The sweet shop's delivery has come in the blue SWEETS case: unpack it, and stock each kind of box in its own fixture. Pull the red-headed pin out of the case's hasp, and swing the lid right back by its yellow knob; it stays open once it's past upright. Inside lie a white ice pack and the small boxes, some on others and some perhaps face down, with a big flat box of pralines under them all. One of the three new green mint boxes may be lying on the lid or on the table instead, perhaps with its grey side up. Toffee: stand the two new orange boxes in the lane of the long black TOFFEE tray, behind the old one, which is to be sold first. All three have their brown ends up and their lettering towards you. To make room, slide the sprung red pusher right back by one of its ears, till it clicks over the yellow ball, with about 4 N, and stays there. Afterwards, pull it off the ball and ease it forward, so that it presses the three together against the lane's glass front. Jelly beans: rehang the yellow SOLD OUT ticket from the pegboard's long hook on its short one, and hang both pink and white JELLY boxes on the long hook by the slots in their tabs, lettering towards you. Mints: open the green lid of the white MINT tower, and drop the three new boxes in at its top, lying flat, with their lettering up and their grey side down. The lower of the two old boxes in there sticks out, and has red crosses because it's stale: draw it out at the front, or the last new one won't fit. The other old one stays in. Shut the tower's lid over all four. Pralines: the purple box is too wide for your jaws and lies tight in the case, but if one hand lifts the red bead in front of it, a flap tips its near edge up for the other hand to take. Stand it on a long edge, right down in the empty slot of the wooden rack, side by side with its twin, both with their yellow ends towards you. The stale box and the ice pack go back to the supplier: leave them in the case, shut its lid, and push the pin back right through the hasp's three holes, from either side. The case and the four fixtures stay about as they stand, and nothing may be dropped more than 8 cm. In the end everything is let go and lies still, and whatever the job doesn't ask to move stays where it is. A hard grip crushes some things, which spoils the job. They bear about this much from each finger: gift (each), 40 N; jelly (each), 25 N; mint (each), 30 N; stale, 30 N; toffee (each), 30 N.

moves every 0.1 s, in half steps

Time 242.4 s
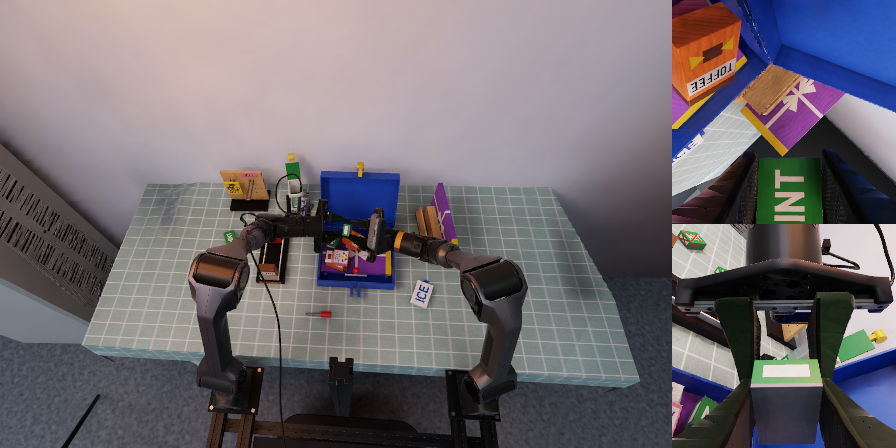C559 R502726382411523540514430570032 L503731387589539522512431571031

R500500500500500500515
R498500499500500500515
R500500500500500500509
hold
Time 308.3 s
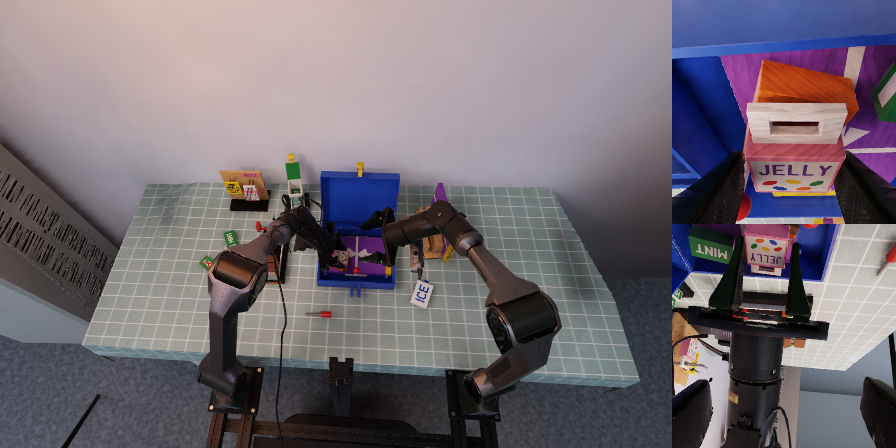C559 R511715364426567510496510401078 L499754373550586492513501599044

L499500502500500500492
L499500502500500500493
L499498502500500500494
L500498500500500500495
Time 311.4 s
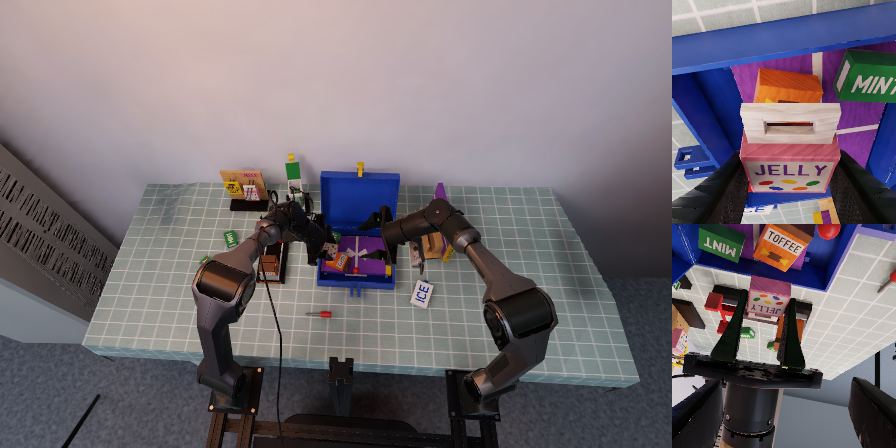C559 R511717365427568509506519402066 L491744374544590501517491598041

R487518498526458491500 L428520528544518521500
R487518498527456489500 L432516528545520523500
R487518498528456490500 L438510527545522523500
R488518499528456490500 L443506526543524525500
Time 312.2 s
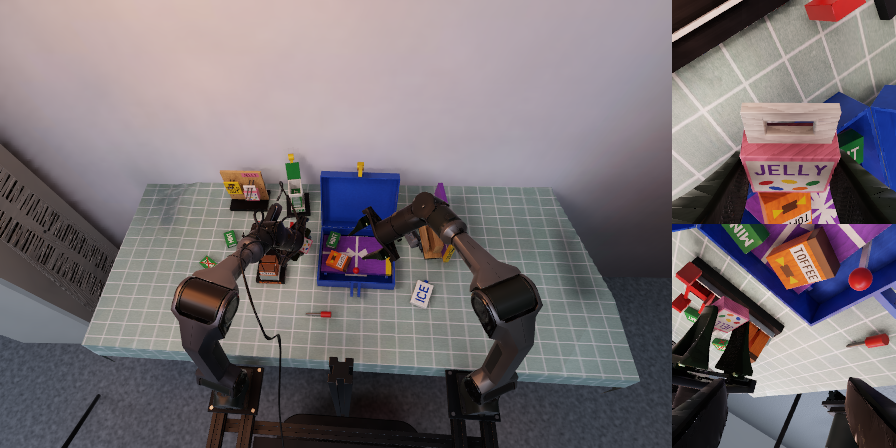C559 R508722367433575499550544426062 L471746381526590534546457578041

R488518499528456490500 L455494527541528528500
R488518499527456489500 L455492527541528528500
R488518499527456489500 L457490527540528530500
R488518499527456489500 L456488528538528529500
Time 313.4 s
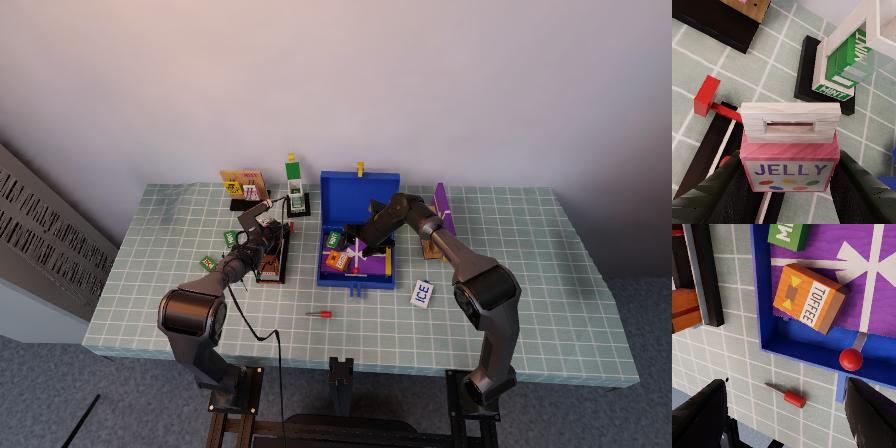C559 R505731367449586495586551498062 L448741392510569572590463523041

R487516508528458490500 L447494534532526539500
R486516510530458492500 L443502534531524540500
R488516511530458492500 L437508535528522541500
R488518511532458493500 L433512537527522543500
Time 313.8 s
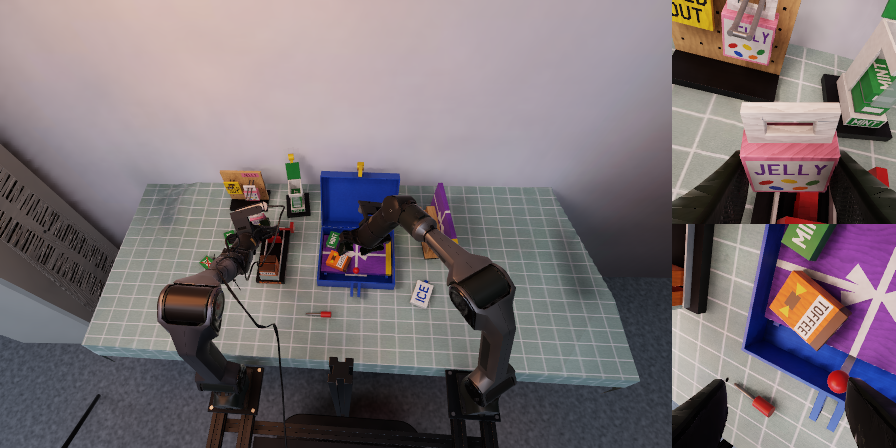C559 R504734368454589496586545524062 L438741398505559581598480508041

R488518511533458491500 L439514543524518539500
R488516511530460492500 L449516545521516534500
R490514508522472493500 L472510534514512522500
R491516506520470492500 L484504538513508513500
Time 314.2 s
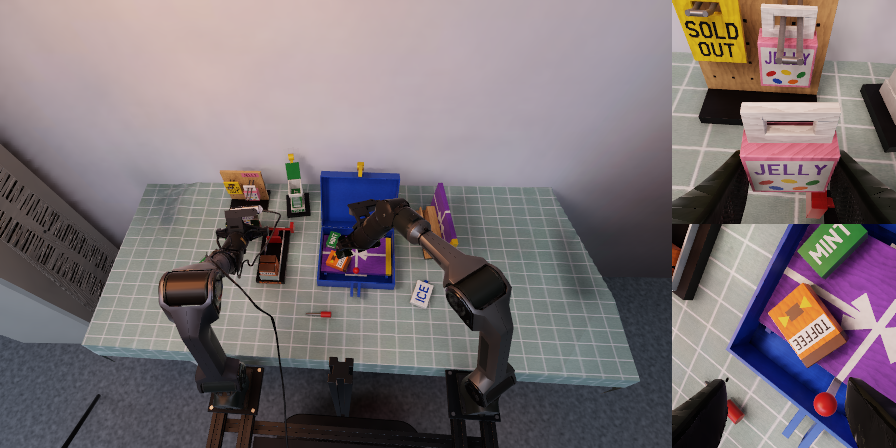C559 R502736369458591500580537547062 L429745403502553585600496500041

R490516508522470493500 L493502542509506508500
R491516506519474494500 L497500537508506506500
R490516508522472493500 L501500530507504505500
R489520505523466491500 L505502525505504503500
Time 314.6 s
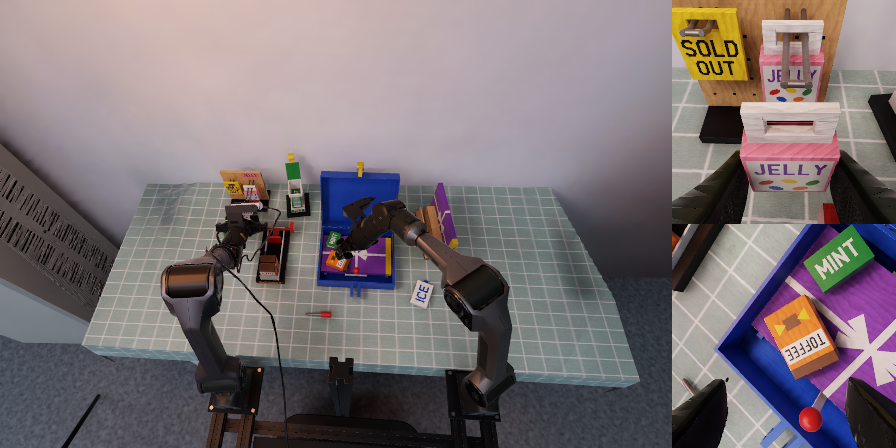C559 R501737370460592505573529561062 L428745408502552586600498499041

R489522505526460491500 L505500518
R489524505528458490500 L504500512
R491524506528460490500 L504500508
R490524508528460490500 L504500505
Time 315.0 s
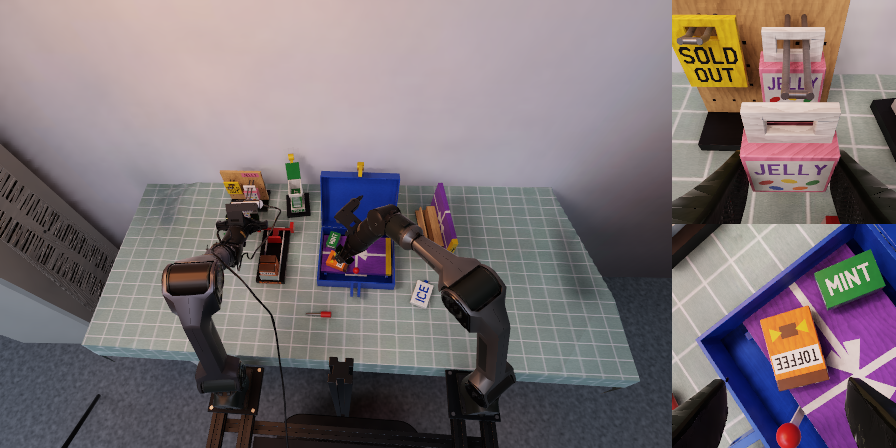C559 R500739371462592509561517577062 L428745409502551586600499498041

R492518504520472492500 L504502505
R492518504519474494500 L504502505
R491518503519474494500 L504500505
R492516504516476494500 L502496504
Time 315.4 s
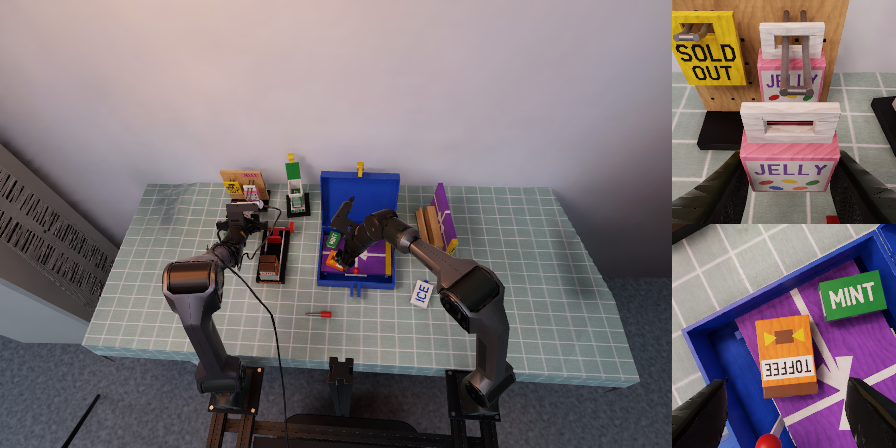C559 R499742372464592514547505588062 L428746409502551586600499498041

R493512503513480495500 L503496502
R494510501508488496500
R496510499504492498500
R496508499
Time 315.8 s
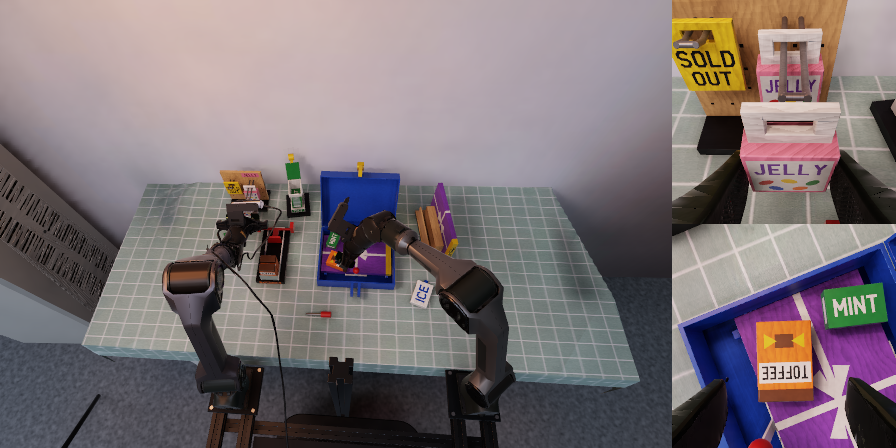C559 R499742372464592515541501591062 L428745410503550586600500497041

R496508499
R497508498
R497508498
R498506499
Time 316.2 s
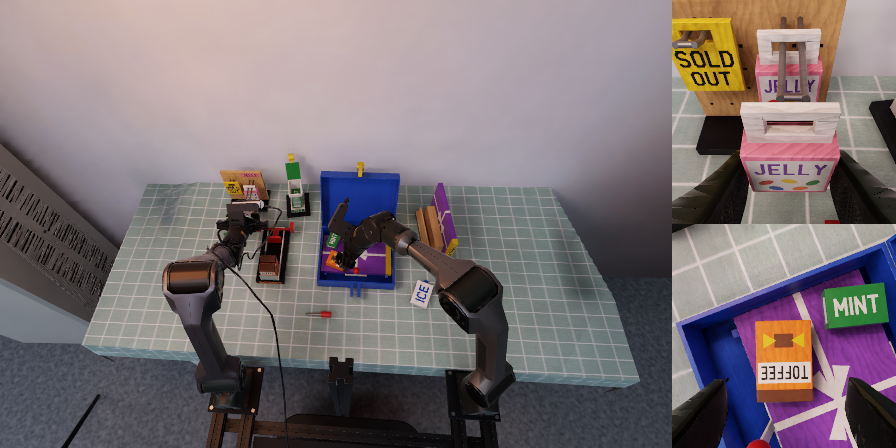C559 R499743372465592515541500591062 L429745410503550586600499497041

R497504501
hold
hold
hold
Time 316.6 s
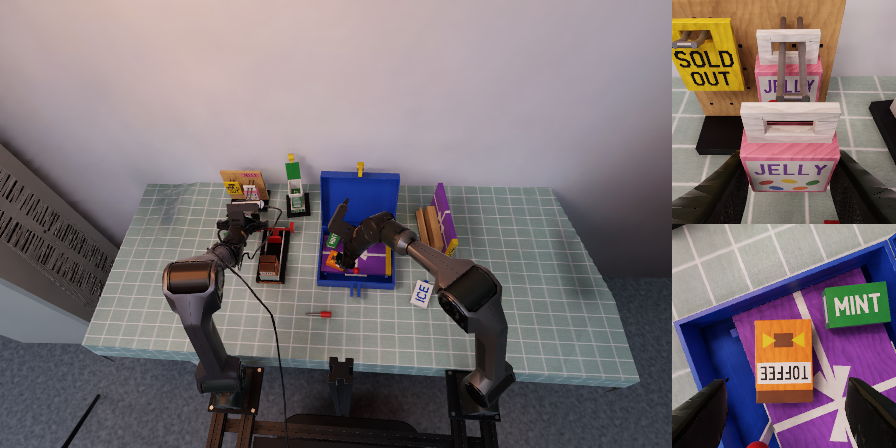C559 R499744372465592515540500592062 L429745410503550586600499497041

hold
R496506502 L500500500
R493512503 L501500503
R487532505 L502500504
R480548508 L503500507
R477560509 L502502511
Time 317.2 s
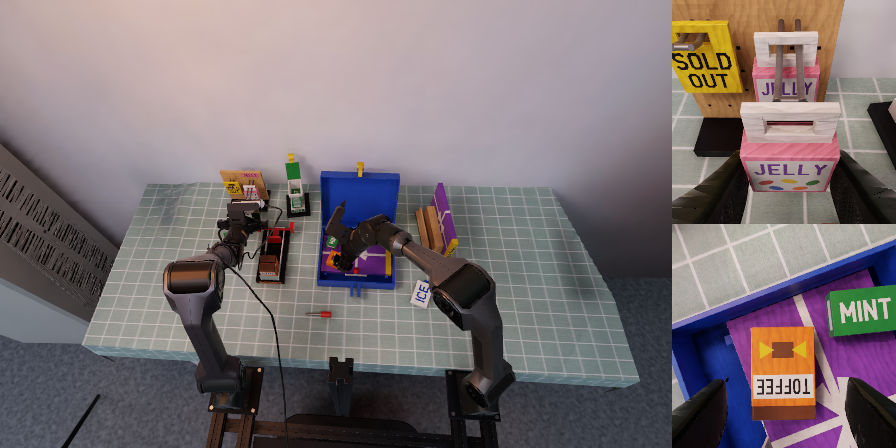C559 R497749373465593515540500592062 L429745410503550587600499497041

R477562509 L500502514
R481552506 L499502516
R487540505 L499504516
R491524503 L500504514
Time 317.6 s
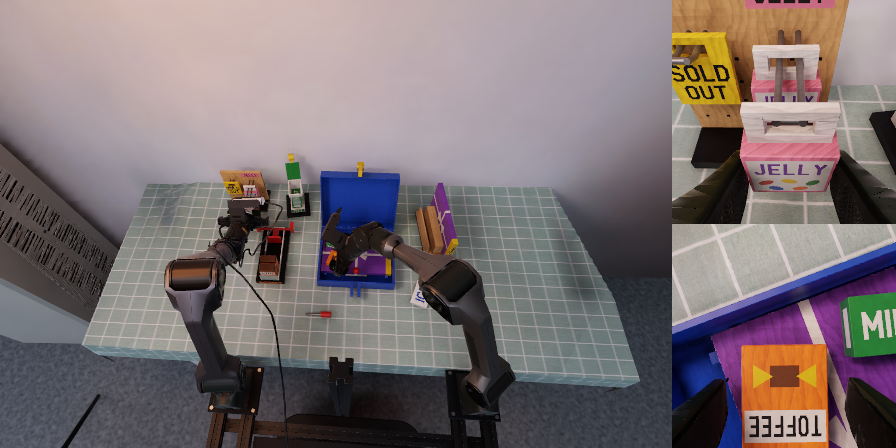C559 R494758374465593515540500592062 L429745413503549587600499497041

R493514503 L501504513
R497508501 L500504510
L500502507
L499502504
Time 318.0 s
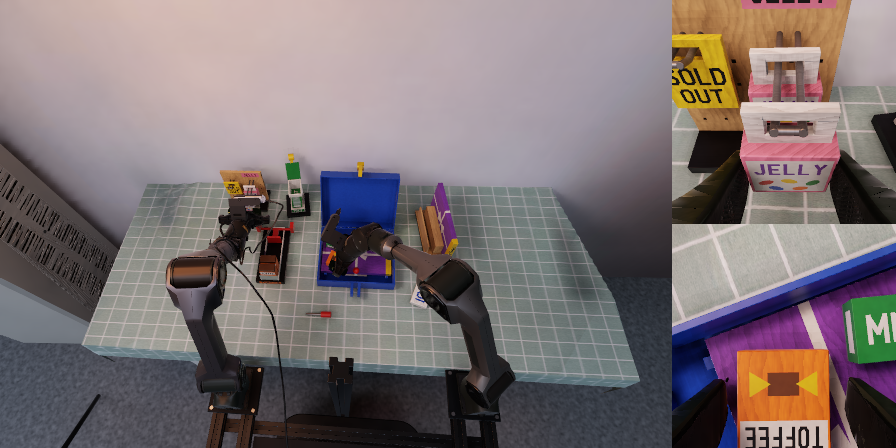C559 R494759374465592516540499592062 L429745414503550587600500497041

hold
R498500499500500500495
R498500499500500500495
R498500499500500500492
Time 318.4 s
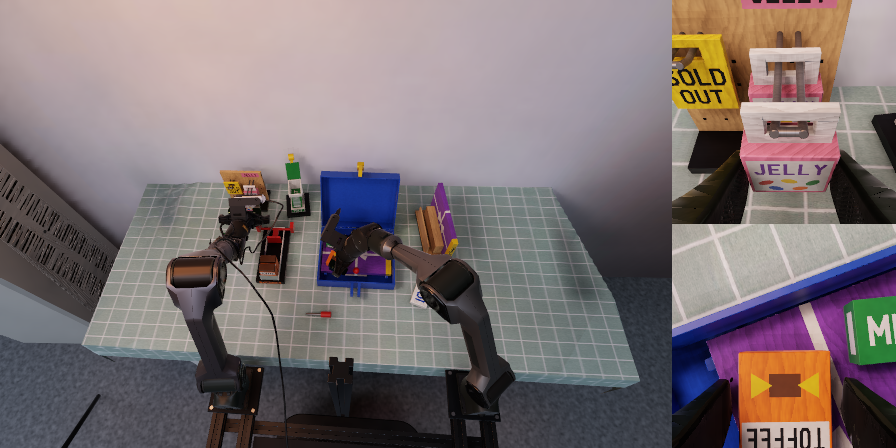C559 R494759374465592516540500592056 L429746415503550587600500497041

R500500500500500500492
R500500500500500500492
R500500500500500500492
R500500500500500500492
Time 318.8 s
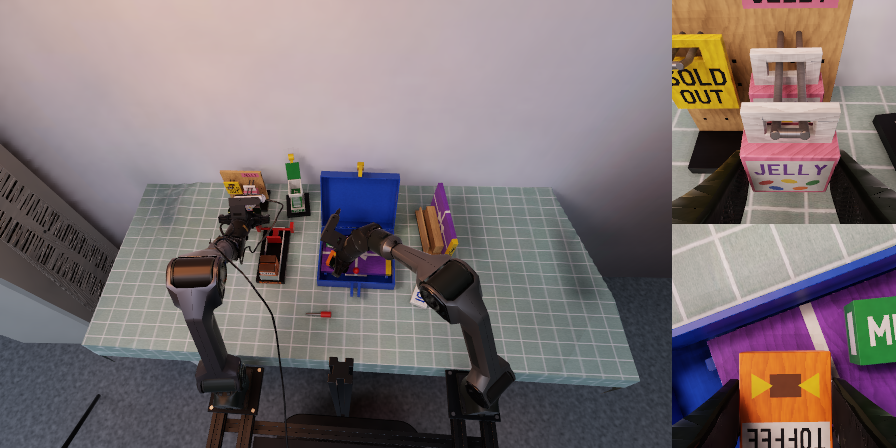C559 R494759374465592516540500592045 L429746415503550586600500497041

R500500500500500500493
R500500500500500500495
R500500500500500500495
R500500500500500500495
R500500500500500500506
hold
R500492500
R500484500
R500470500
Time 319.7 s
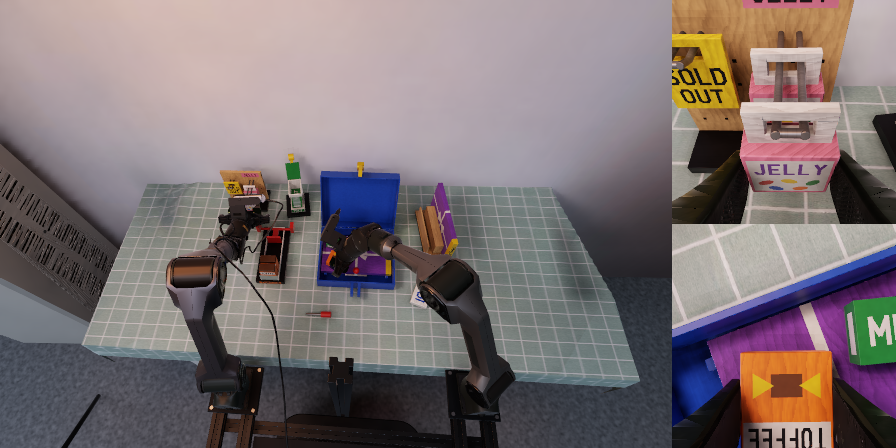C559 R494759374465592515540500592044 L429746415503550586600499497041

R501458498
R500448500
R499446502
R498452503
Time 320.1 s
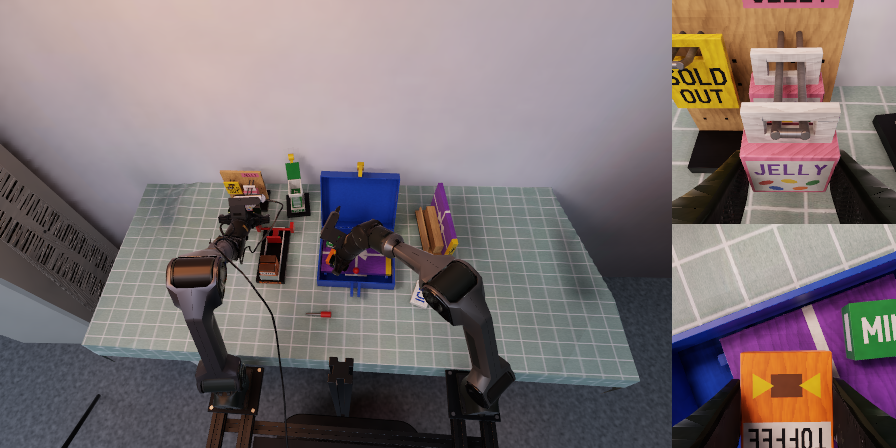C559 R494755373465593514540501592044 L429746415503550586600499497041

R499458504
R501462503
R501462503
R501460503
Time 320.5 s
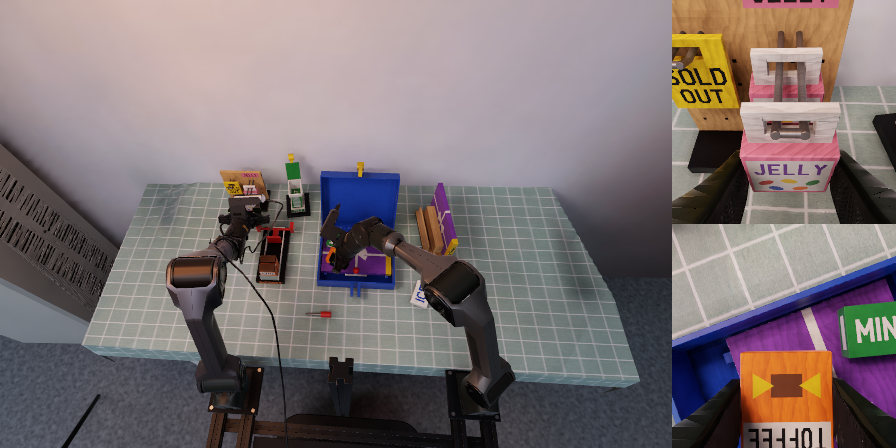C559 R494752373465593514539501592044 L429746415503550586600499497041

R499462504
R499468504
R498474503
R499478502
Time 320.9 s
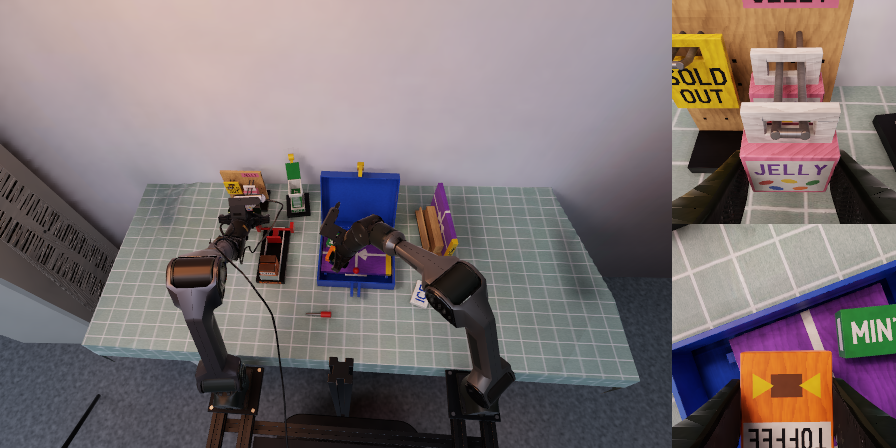C559 R494750373465593514539501592044 L429746415503550586600499497041

R501478503
R499478504
R501478503
R499482502
R499488502
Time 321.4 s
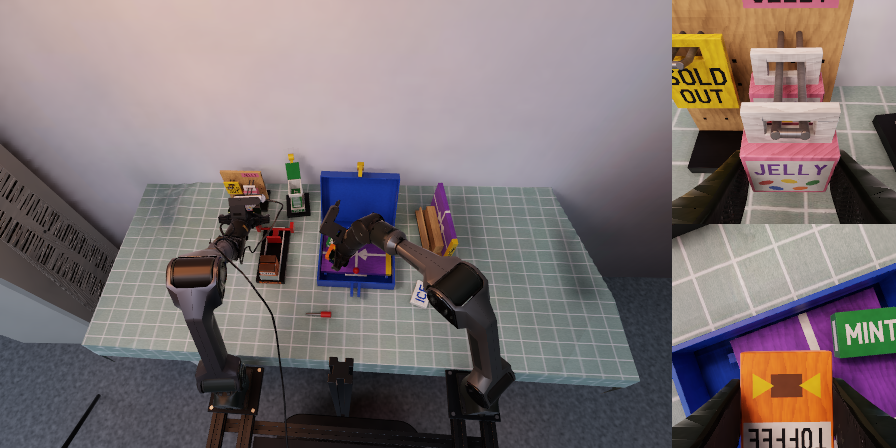C559 R494748373465592515539500592044 L429746415503550586600499497041

R499496502
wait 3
R500500500501496498500 L499500504
R500500500503494495500 L502500508
R497498501506486487500 L502502518
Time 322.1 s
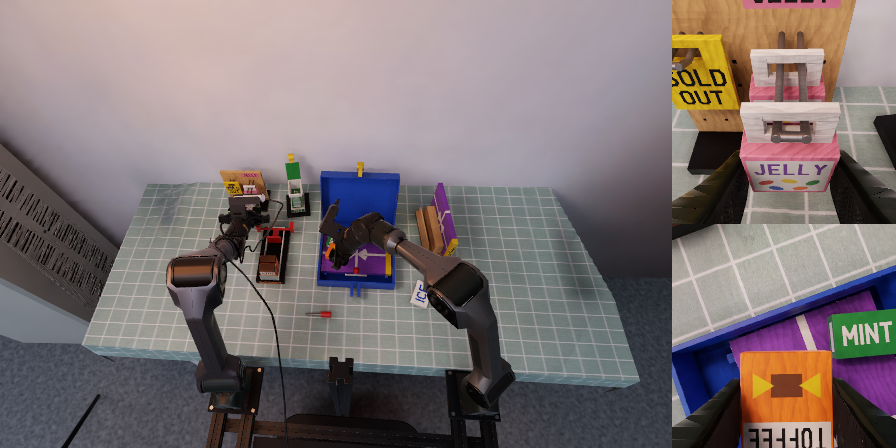C559 R494747374465592516539499592044 L429746415502550586600499498041

R496496502511480481500 L502504526
R496498502513472475500 L501506523
R497504501516470470500 L501506516
R499508502515468467500 L503506507
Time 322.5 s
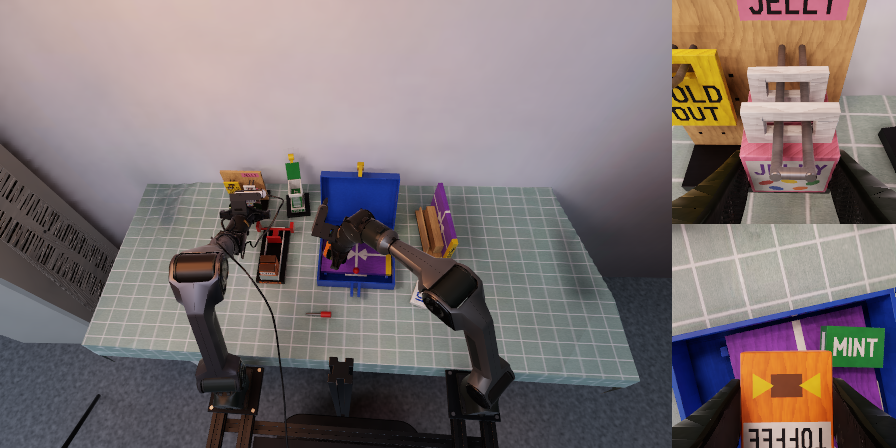C559 R492744374475595520524486596044 L429746419502550587600499498041

R499506502517466465500 L502504501
R499506504517464465500 L503502499498502499514
R499506504517464465500 L500502500498500499511
R499506504517466465500 L500502500498500499506
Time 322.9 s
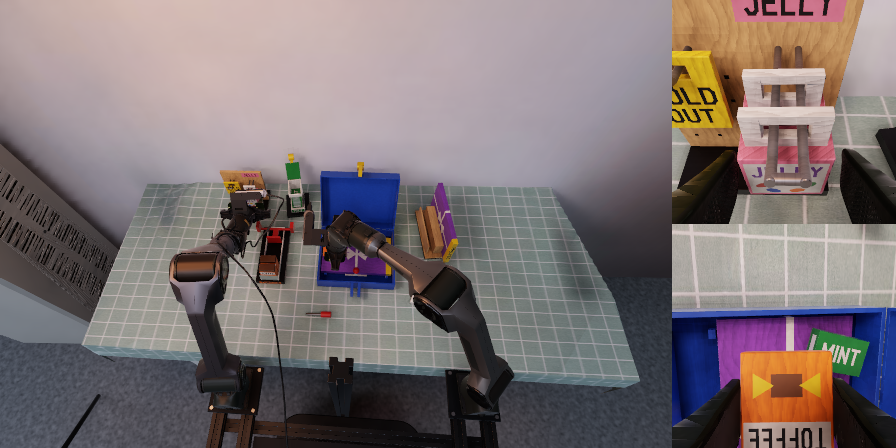C559 R491743375487596526502474597044 L430746419503550587600499497052

R499504504517466465500
R499504504517466465500 L497498493
R499504504517464465500 L496492488
R499504504517464465500 L495478468
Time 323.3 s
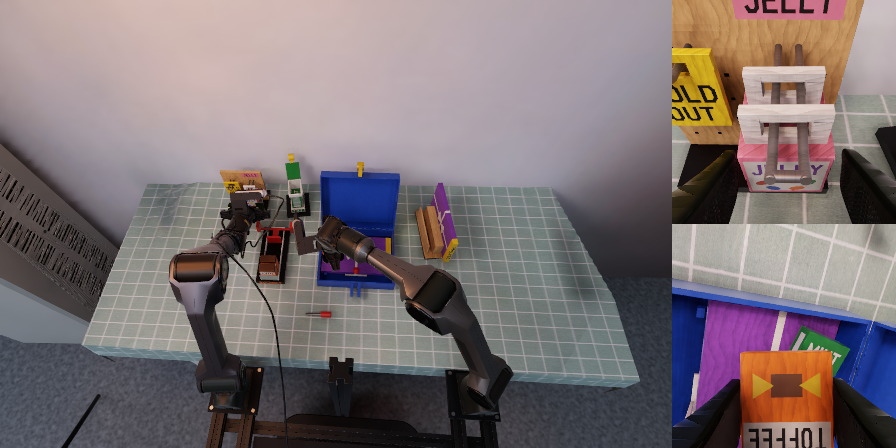C559 R490741376496594533482467593044 L430746419503550586600499497052

R499504504518466464500 L495462448
R498504506518466464500 L494460445
R498502506518466464500 L494466452
R498502506517466465500 L492480470
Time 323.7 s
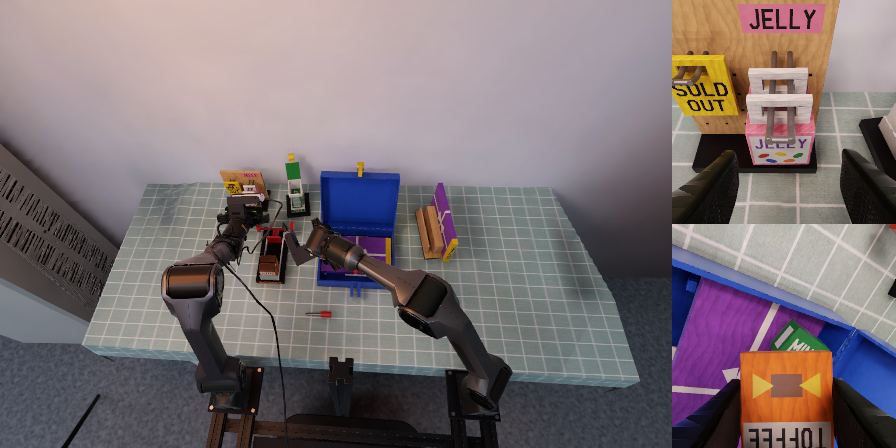C559 R489740376506589544456462582044 L430740412504550587600499496052

R498502506517466465500 L492492483
R498502506517466465500 L492498490
R498502506518466464500 L493500493
R495502507518466464500 L495498494
